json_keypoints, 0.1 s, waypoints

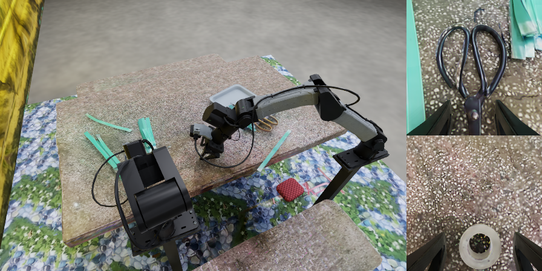R 229 185 31, 21 52 -83, 93 -37 0, 67. L 256 429 14, 70 8 -71, 11 -99 -1, 42. Camera -291 385 715, 64 -25 -73, -36 -93 0
{"right": {"points": [204.3, 122.0, 130.6, 188.6, 200.8, 31.5, 269.4, 168.8, 31.4]}, "left": {"points": [171.9, 418.8, 99.4, 259.5, 397.6, 14.2, 252.7, 459.6, 14.7]}}

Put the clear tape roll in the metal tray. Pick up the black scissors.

{"right": {"points": [202.7, 118.5, 120.0, 188.7, 196.3, 20.0, 268.0, 163.4, 20.2]}, "left": {"points": [172.6, 419.6, 98.6, 258.7, 398.4, 12.1, 252.2, 459.4, 12.4]}}
